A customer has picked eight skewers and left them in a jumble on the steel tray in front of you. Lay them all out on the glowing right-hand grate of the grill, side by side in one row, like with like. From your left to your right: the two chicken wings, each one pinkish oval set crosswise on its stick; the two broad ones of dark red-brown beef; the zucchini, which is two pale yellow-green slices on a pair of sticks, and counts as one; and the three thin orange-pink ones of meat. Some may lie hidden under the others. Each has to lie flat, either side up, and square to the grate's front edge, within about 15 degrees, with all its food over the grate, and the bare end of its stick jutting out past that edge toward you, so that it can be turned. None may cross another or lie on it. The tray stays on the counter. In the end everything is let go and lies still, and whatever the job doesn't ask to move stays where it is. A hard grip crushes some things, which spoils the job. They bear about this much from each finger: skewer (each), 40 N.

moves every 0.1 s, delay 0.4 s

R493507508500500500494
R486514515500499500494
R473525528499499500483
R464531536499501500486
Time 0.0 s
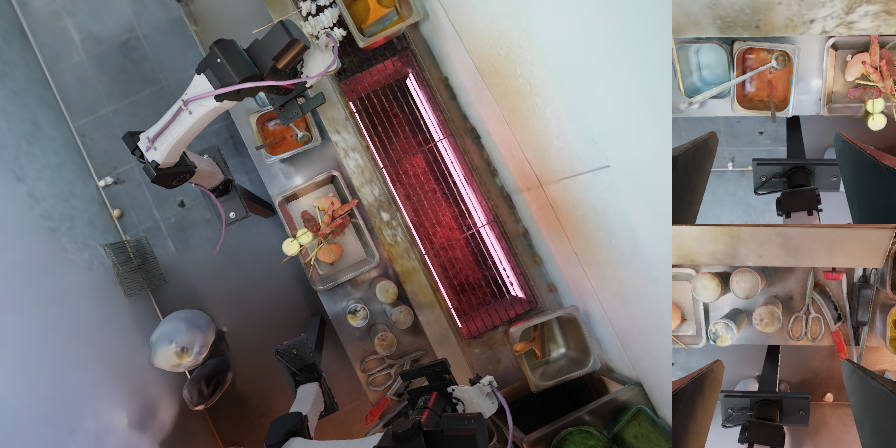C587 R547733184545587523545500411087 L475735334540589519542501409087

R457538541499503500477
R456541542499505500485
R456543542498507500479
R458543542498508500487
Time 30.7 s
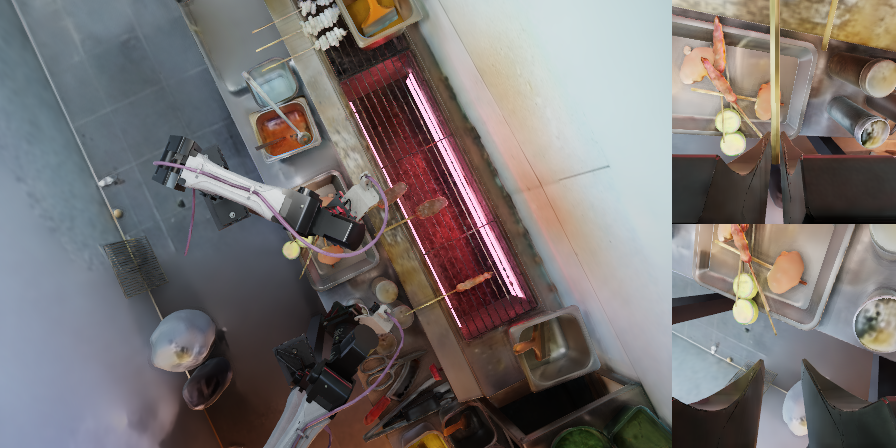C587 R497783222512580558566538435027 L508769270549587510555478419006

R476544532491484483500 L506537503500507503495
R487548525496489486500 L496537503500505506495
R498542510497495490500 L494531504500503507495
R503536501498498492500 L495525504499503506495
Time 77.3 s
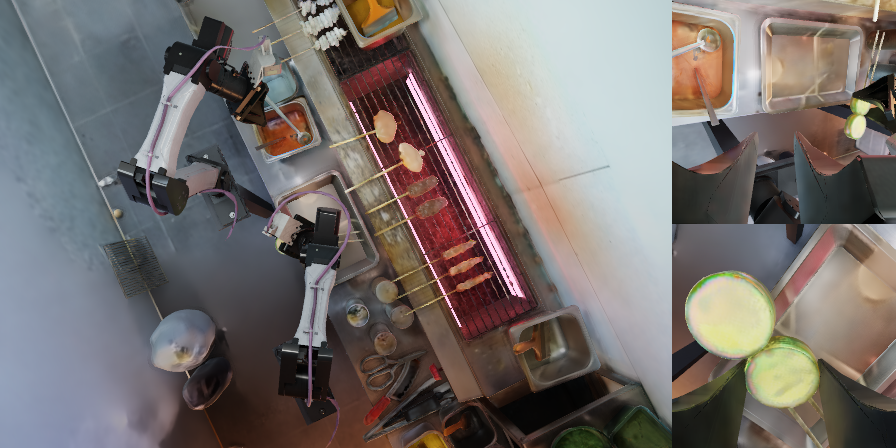C587 R474800259450582527551503586050 L456759329565574487538452421026

R536483491493554502490
R541485493493554501490
R544486494494555501490
R550485496495555500490
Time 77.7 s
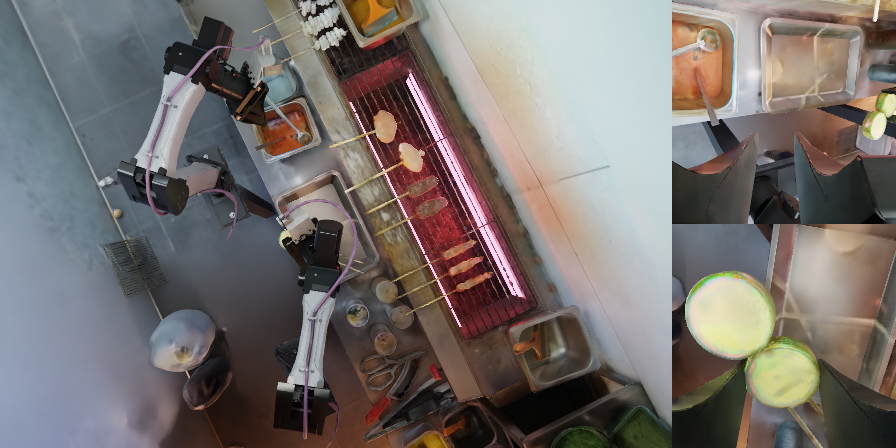C587 R479787257467582547588508547050 L456759329565574487538452421026

R555480502498555499490
R562478505500554498490
R566480505500554497490
R573486505500554497490
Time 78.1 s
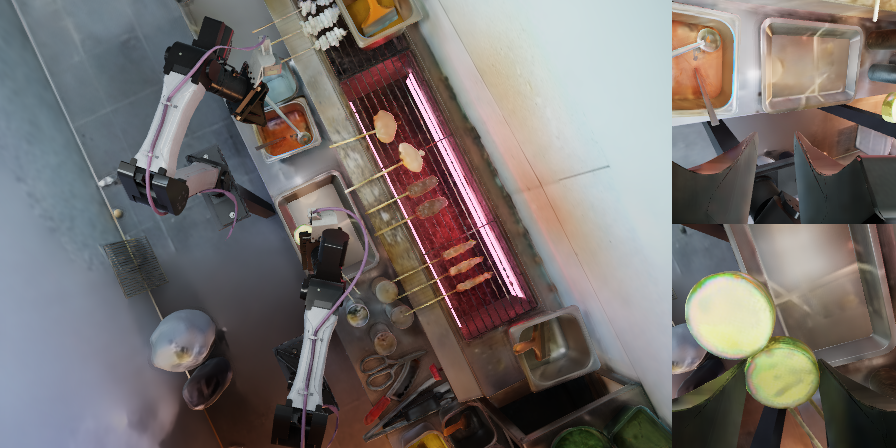C587 R489782254490586551599512498050 L456759329565574487538452421026

R579494506498554498490
R583500504497553499490
R585501504498553498490
R585499504499552497490
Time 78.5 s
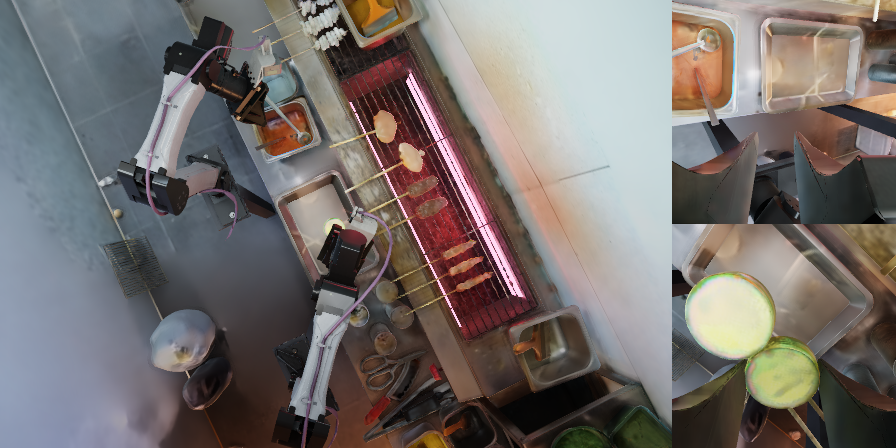C587 R506773256516585550586513451050 L456759329565574487538452421026

R586498504499552497490
R586499504499552496490
R586501504499552496490
R575514503499544495490
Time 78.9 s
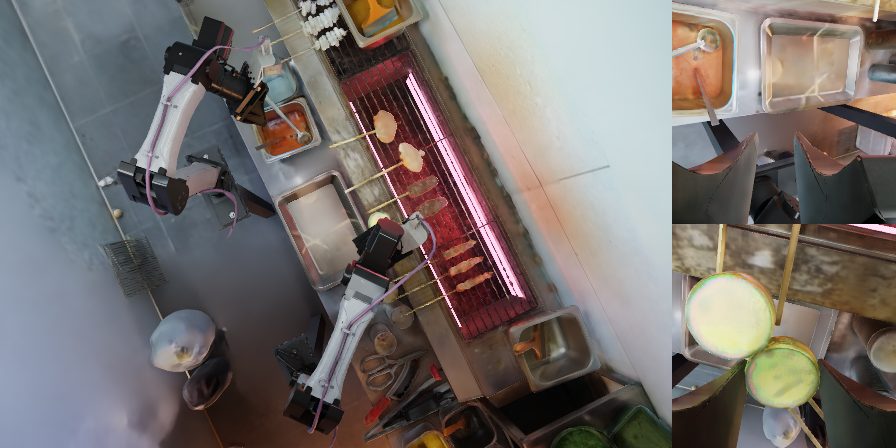C587 R528771258535587534551513415050 L456759329565574487538452421026

R566526503500537494490
R546537499498524495490
R532542497497515495490
R522536495497509495490
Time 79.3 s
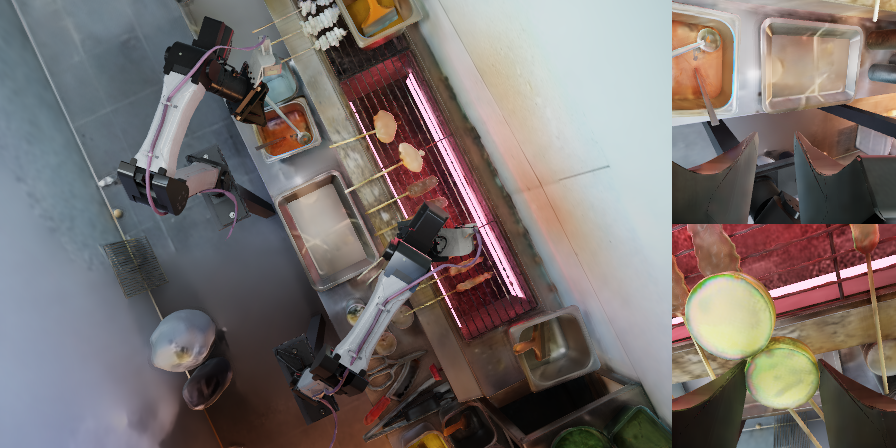C587 R548768260544588515511511401050 L456759329565574487538452421026

R514535489494506497490
R512526487493505498490
R513516488494504497490
R513512489495504497490
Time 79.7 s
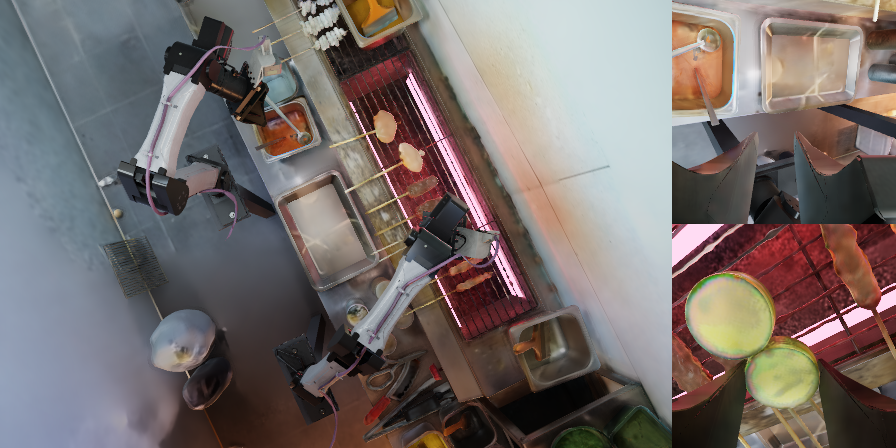C587 R560776263549587508489515402050 L456759329565574487538452421026

R513512489495504497490
R513512489495504497490
R513512489495504497490
R512513490495504497490
